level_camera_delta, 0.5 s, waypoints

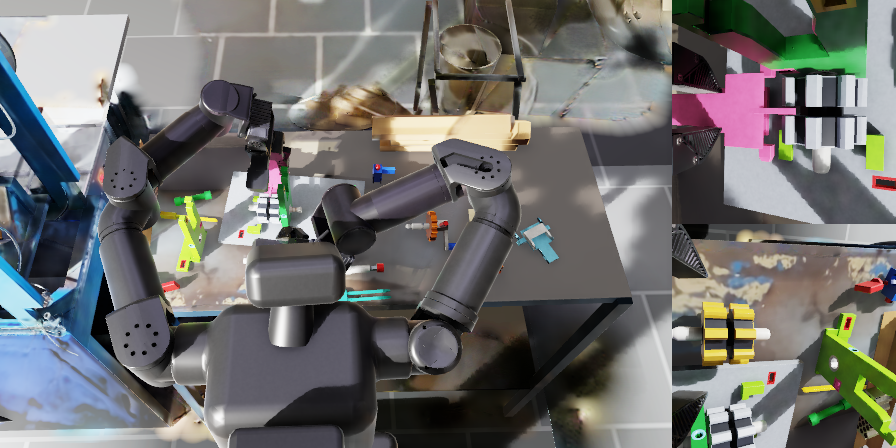R -138 1184 624, -47 80 38, 9 -38 92, 94. L -159 1177 887, 3 96 27, -100 0 9, 30. Camera 1276, 0 85 52, 100 0 0

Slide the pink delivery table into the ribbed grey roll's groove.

R500500500500500500501 L499504497499500500486
